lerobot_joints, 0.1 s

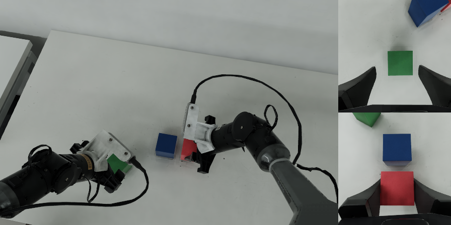R joints 24 118 -79 39 49 -91, 350 -34 42, -1 48 -88, 100 0 -1, 48. L joints -25 83 -39 -8 29 10, 261 166 65, 31 -17 -94, -50 -86 0, 81. Camera 135 -16 750, 40 8 -91, 20 -98 0
{"right_j1.pos": 23.6, "right_j2.pos": 118.4, "right_j3.pos": -78.5, "right_j4.pos": 38.7, "right_j5.pos": 49.2, "right_j6.pos": -91.5, "right_grip.pos": 54, "left_j1.pos": -25.4, "left_j2.pos": 82.9, "left_j3.pos": -39.0, "left_j4.pos": -8.2, "left_j5.pos": 29.3, "left_j6.pos": 10.2, "left_grip.pos": 91}

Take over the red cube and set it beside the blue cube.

{"right_j1.pos": 23.7, "right_j2.pos": 119.5, "right_j3.pos": -78.2, "right_j4.pos": 39.4, "right_j5.pos": 48.0, "right_j6.pos": -92.9, "right_grip.pos": 13, "left_j1.pos": -26.7, "left_j2.pos": 90.8, "left_j3.pos": -38.1, "left_j4.pos": -11.1, "left_j5.pos": 20.0, "left_j6.pos": 11.9, "left_grip.pos": 78}
